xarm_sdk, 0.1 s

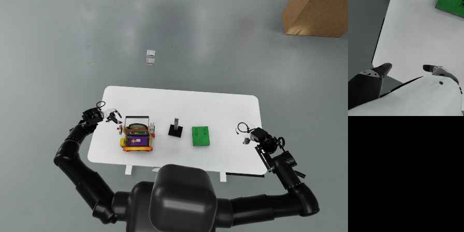R 363 -378 243, -16 -6 -98, 91 37 -17, 51, tips -18 108 204, -17 181 219, -32 110 174, -53 115 167, -72 125 156. L 468 336 190, -9 -73 -68, 86 29 -42, 40, tips 30 107 190, 32 184 200, 39 126 148, 60 131 142, 82 134 135. Camera 37 5 1247, 41 0 -91, 4 -100 1
right.set_servo_cartesian([363.5, -378.5, 243.2, -170.1, -0.1, 112.3])
right.set_gripper_position(486)
right.move_thumb(-17.9, 108.2, 204.0)
right.move_index(-17.2, 181.3, 218.5)
right.move_middle(-31.5, 109.6, 173.8)
right.move_ring(-53.0, 115.3, 167.3)
right.move_little(-72.0, 125.1, 156.5)
left.set_servo_cartesian([468.1, 335.8, 189.5, -148.2, 36.8, 128.8])
left.set_gripper_position(409)
left.move_thumb(29.6, 107.2, 189.6)
left.move_index(32.3, 183.6, 199.8)
left.move_middle(38.7, 125.9, 148.2)
left.move_ring(60.2, 130.6, 141.7)
left.move_little(81.5, 134.3, 135.2)

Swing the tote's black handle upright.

right.set_servo_cartesian([363.5, -378.5, 243.3, -170.0, -0.1, 112.3])
right.set_gripper_position(463)
right.move_thumb(-17.8, 107.8, 204.1)
right.move_index(-17.2, 181.4, 218.5)
right.move_ring(-52.9, 115.3, 167.2)
left.set_servo_cartesian([507.4, 284.7, 176.1, -154.6, 31.6, 115.3])
left.set_gripper_position(364)
left.move_middle(38.6, 125.9, 148.1)
left.move_ring(60.2, 130.6, 141.6)
